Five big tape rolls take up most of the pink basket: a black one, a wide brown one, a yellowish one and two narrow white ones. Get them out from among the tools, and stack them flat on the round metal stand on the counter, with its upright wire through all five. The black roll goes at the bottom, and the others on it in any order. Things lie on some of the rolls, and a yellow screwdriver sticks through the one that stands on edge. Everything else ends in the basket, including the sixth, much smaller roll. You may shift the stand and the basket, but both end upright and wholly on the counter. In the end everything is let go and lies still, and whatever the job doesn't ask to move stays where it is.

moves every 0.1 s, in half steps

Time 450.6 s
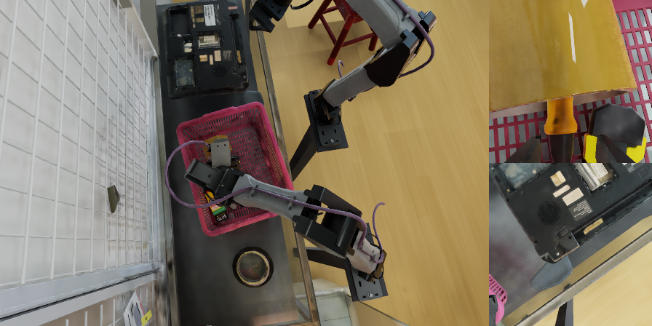C574 R511656394459588523544497590089 L485726314492581558599500514029

L482520509498492502500
L483514507498492502500
L487516508498492502500
L491518509498492502500
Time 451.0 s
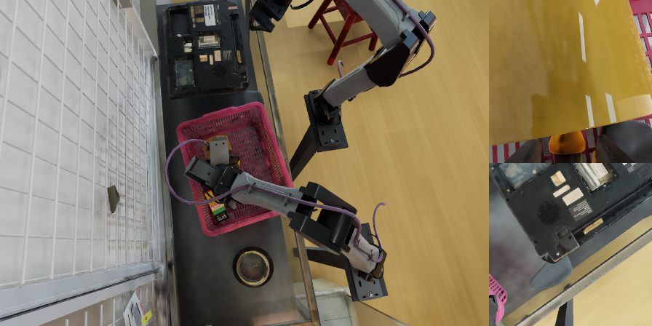C574 R511656394459588523544497590089 L484728317491580559599501514029

L493522509496494501500
L493524507496494499500
L492518501496494499500
L490510496496492499500
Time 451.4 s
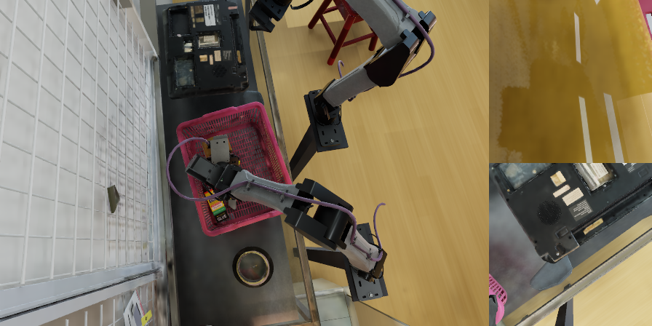C574 R511656394459588523544497590089 L484731319492581559599500514029

L491502494496492501500
L491500494496492501500
L491500494496494501500
L493500495498494502500
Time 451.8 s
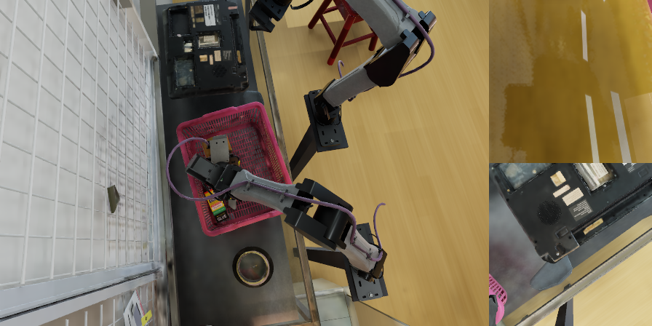C574 R511656394459588523544497590089 L483731318491581558599501515029

L495500495
L497502495
L501502496
L503502496
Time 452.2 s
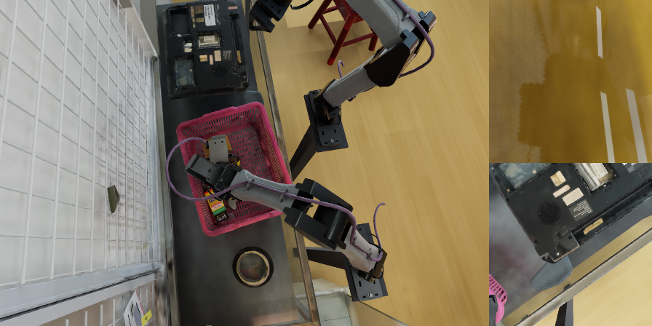C574 R511656394459588523544497590089 L482731318489581557599502517029

L503502496
L505502497
L505502497
L505502497
hold
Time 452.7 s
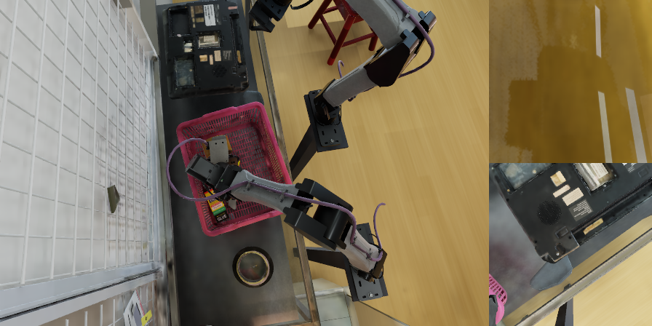C574 R511656394459588523544497590089 L483732318489581557599501517029

L500496500
L498494500
L500494502
L500494502500500500471
L500494502500500500471
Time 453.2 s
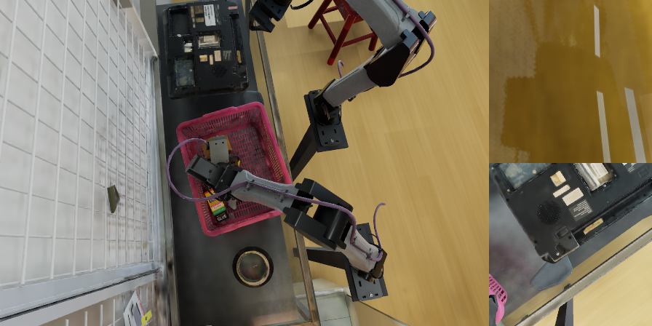C574 R511656394459588523544497590089 L483732318489582557599501517019

L498494500500500500481
L498494500500500500481
L500496502500500500481
L500474498
L499454492
L504448474
L504442462
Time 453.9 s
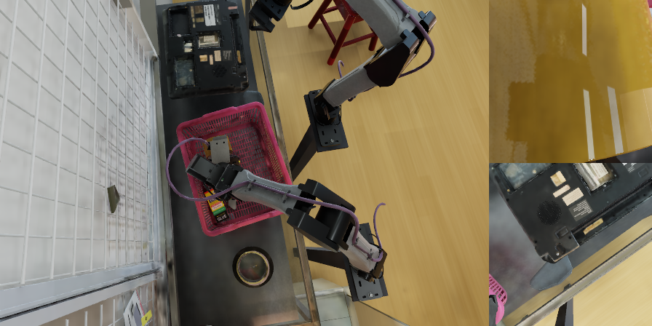C574 R511656394459588523544497590089 L484729316491582556598499517019

L503454440
L508476420
L516500413
L521508418
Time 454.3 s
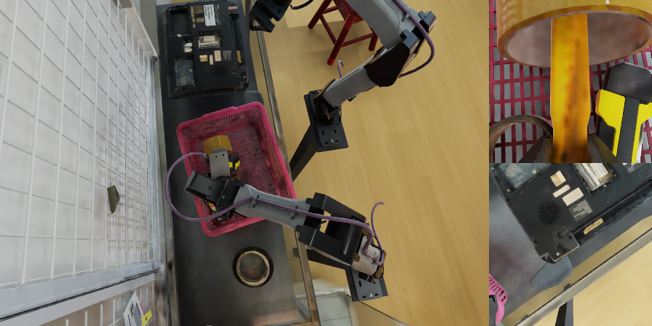C574 R511656394459588523544497590089 L485726304489583555598500520019

L518504438504508501490
L515494454506508503490
L508486477505508505490
L507484491505508505490
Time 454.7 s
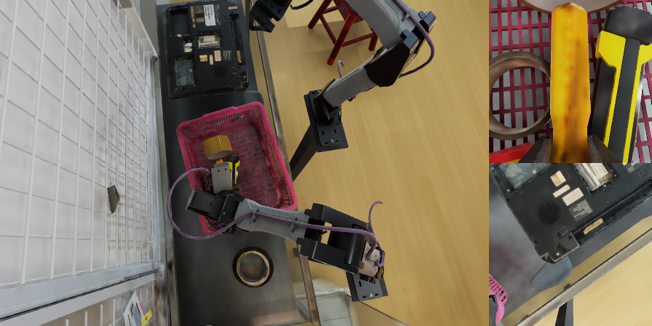C574 R511656394459588523544497590089 L486728296489583555598500519019

L506484501505506505490
L506486503506506503490
L506488503506504503490
L504488503506504503490
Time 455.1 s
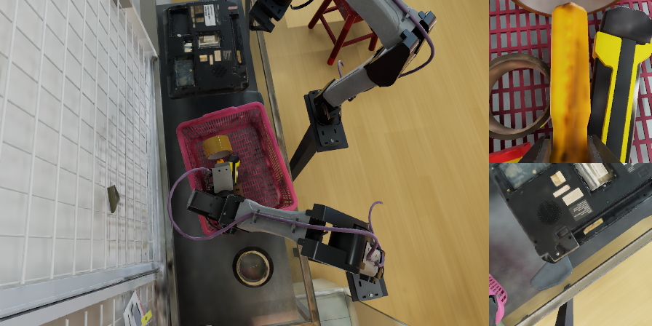C574 R511656394459588523544497590089 L487727296490583555598500518019

L504488503506504503490
L500492502
L498496500
hold
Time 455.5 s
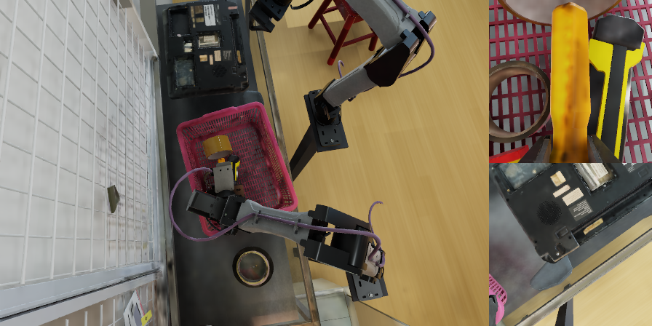C574 R511656394459588523544497590089 L487726297490581557599501516019

hold
hold
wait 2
L525500506496500497490
L550498514
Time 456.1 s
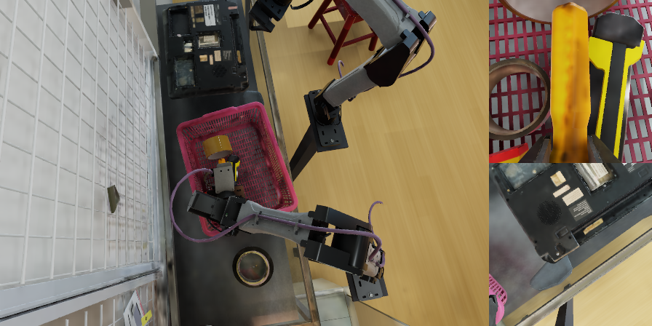C574 R511656394459588523544497590089 L489726296490581557599501516019

L581496525492498497490
L593494537490498498490
L575506548491496503490
L551520550493492503490
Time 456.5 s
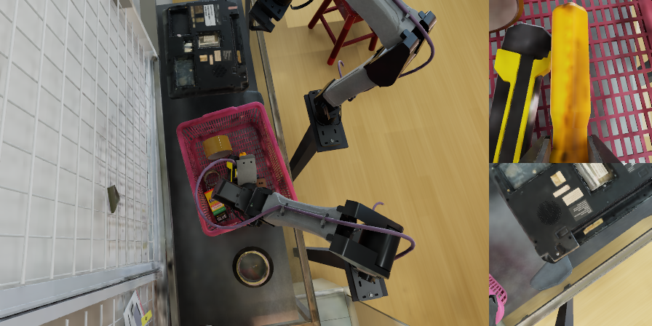C574 R511656394459588523544497590089 L505725302493583556599500513019

L520534540493488503490
L503540533495488503490
L493538519495490503490
L493542507494492499490
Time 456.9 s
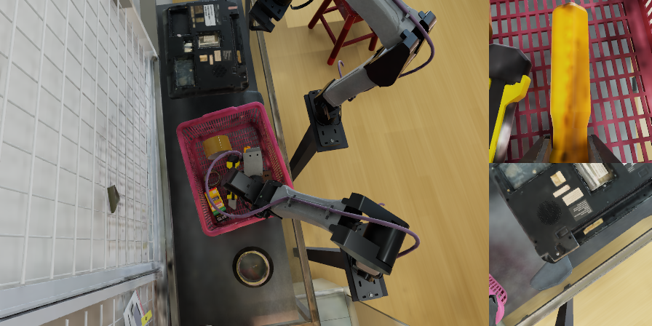C574 R511656394459588523544497590089 L507728307490582556599502515019

L498542500492494497490
L500540498491494494490
L502534498493496495490
L502530498493496495490
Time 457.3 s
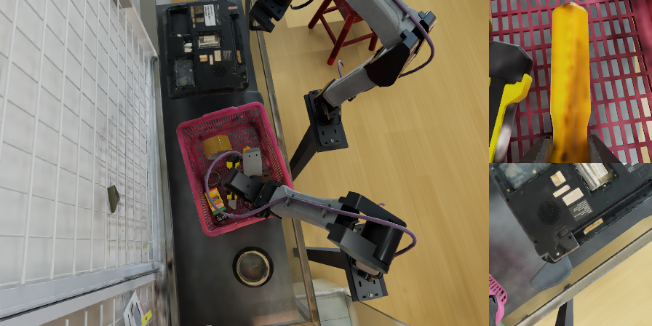C574 R511656394459588523544497590089 L506729307489582556599502515019

L502530498493496495514
L502530498493496495512
L502526498492496497511
L502516498494498497500
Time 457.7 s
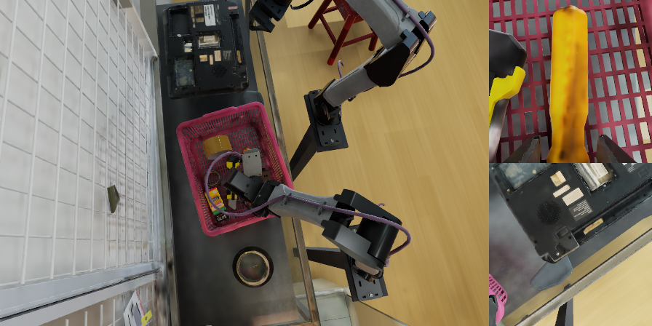C574 R511656394459588523544497590089 L507732307490584554599501516030

L500506498
L498502498
hold
hold
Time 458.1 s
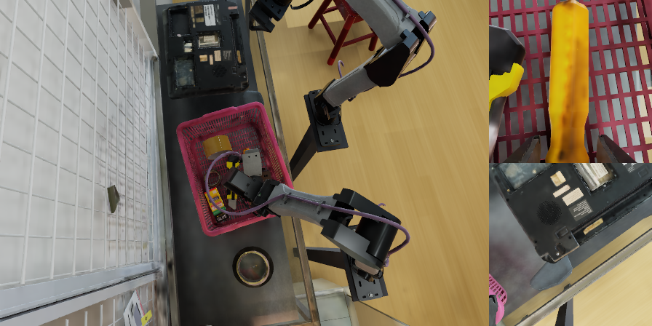C574 R511656394459588523544497590089 L507733307490584553599501517030

hold
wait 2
L500470500
L500444500
L487422508515494494500
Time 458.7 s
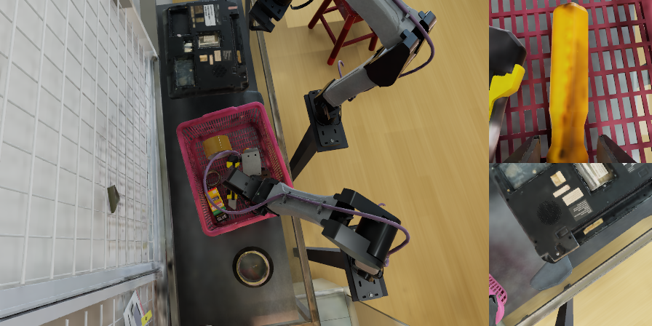C574 R511656394459588523544497590089 L507731307492585552599499517030

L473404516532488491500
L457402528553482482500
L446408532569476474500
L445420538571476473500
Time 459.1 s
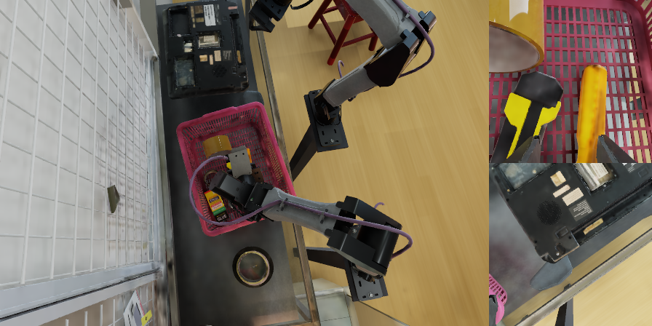C574 R511656394459588523544497590089 L500720310491573568595487527030

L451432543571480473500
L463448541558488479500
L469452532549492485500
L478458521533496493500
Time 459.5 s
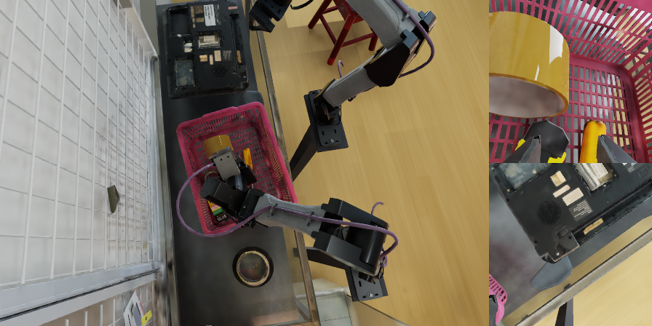C574 R511656394459588523544497590089 L494715315491555583590468531030

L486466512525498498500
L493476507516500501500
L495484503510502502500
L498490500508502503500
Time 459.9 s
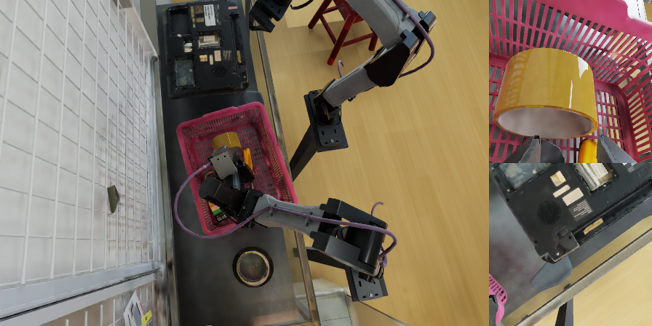C574 R511656394459588523544497590089 L493713317491550586589466530030

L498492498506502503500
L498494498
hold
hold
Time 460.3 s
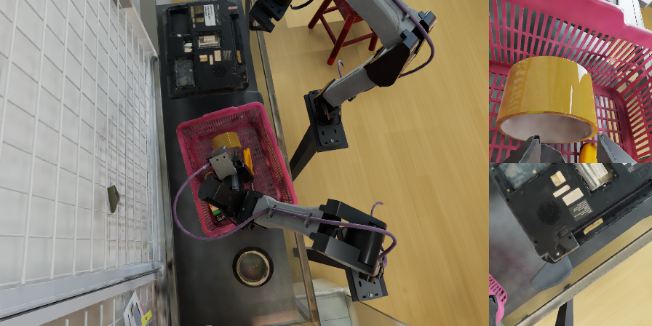C574 R511656394459588523544497590089 L492711317491548587590466528030

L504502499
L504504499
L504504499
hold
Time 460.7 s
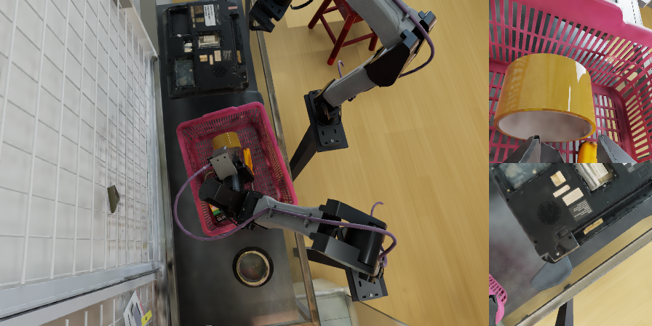C574 R511656394459588523544497590089 L493712317491548587590466528030

hold
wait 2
L509510507502500502505
L520522515501500504505
L532536525
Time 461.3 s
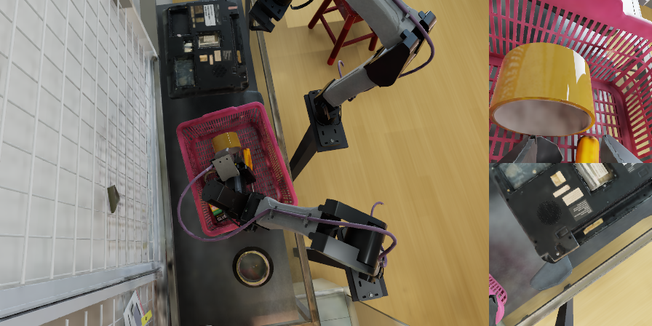C574 R511656394459588523544497590089 L495714316491548587590465528034

L535542534500500502500
L524536538
L509528536498498502500
L493520529
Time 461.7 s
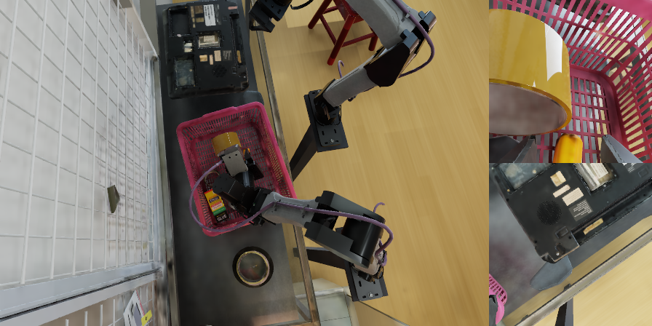C574 R511656394459588523544497590089 L501720321493548587590465526034

L489514529
L487512530
L487508534
L482506536
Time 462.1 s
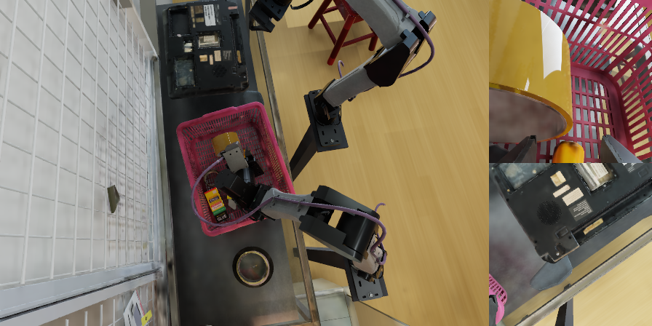C574 R511656394459588523544497590089 L501723324494549587589464527034

L482504536
L484502526
L485498518
L486494512
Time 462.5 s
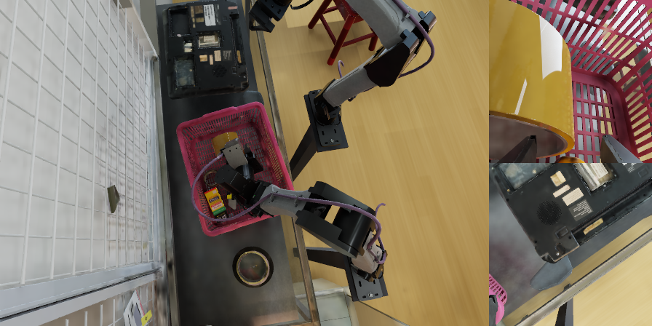C574 R511656394459588523544497590089 L501724327493549587589464527034

L486494512
L488494512
L488494512
L490496511
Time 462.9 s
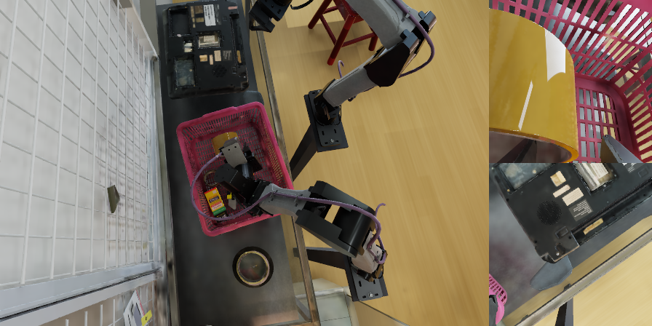C574 R511656394459588523544497590089 L499724328492549587590466528034

L495498505
hold
hold
hold
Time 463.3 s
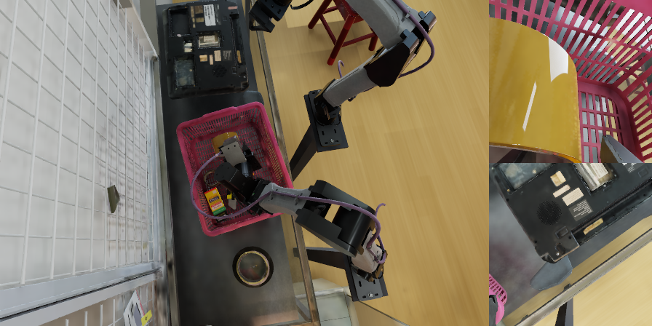C574 R511656394459588523544497590089 L499724328491549587590466528034

hold
L500500500500502498465
L500502500500502498465
L502500500500502498485
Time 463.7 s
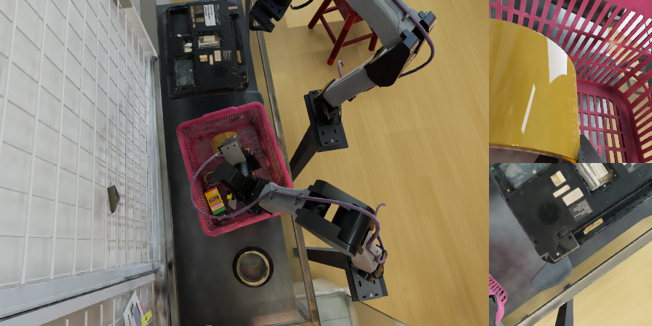C574 R511656394459588523544497590089 L498724328491549587590466528007

L504502499500502498493
L504502499500502498494
L504502499500502498494
L504474499
L504446499
L509420479489498506494
